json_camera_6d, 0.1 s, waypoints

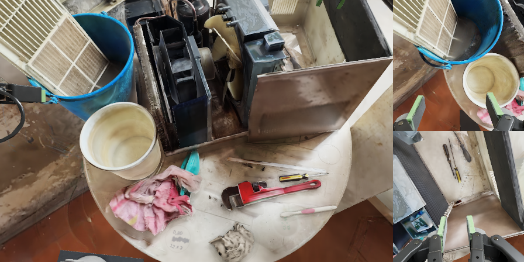R 271 -267 559, 4 30 95, 98 18 -10, 34. L -344 -70 542, 9 -8 99, 100 5 -9, 91. Camera 844, -6 -42 -91
{"right": {"position": [0.271, -0.267, 0.559], "rotation": [0.202, -0.936, 0.288, 0.978, 0.180, -0.101], "gripper": 0.034}, "left": {"position": [-0.344, -0.070, 0.542], "rotation": [0.040, -0.996, -0.080, 0.995, 0.047, -0.085], "gripper": 0.091}}

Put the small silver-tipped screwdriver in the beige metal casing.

{"right": {"position": [0.271, -0.158, 0.509], "rotation": [0.432, -0.863, 0.262, 0.899, 0.387, -0.206], "gripper": 0.034}, "left": {"position": [-0.344, -0.070, 0.542], "rotation": [0.040, -0.996, -0.080, 0.995, 0.047, -0.085], "gripper": 0.091}}
